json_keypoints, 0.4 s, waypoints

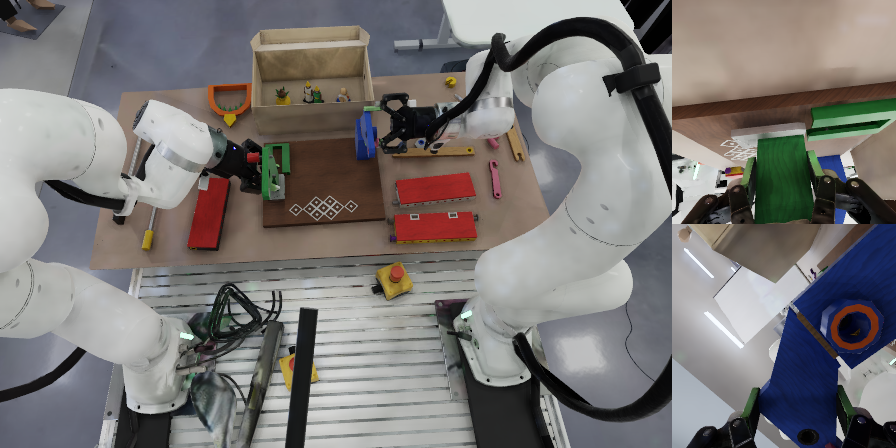R 433 -128 165, 0 100 -1, -62 0 -79, 76. L 367 108 65, 1 -67 -74, 100 0 1, 53. Camera -193 -21 939, 43 -2 -90, -7 -100 -1
{"right": {"points": [433.0, -248.1, 166.1, 462.8, -128.0, 202.8, 404.1, -128.3, 127.5]}, "left": {"points": [365.9, 189.2, 153.4, 403.2, 108.4, 65.2, 330.7, 108.4, 64.3]}}

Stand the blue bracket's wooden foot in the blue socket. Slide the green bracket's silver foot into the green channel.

{"right": {"points": [432.6, -248.5, 159.4, 449.6, -128.3, 179.9, 415.8, -128.7, 136.4]}, "left": {"points": [366.1, 189.2, 153.4, 383.1, 108.2, 65.1, 350.9, 108.2, 64.7]}}
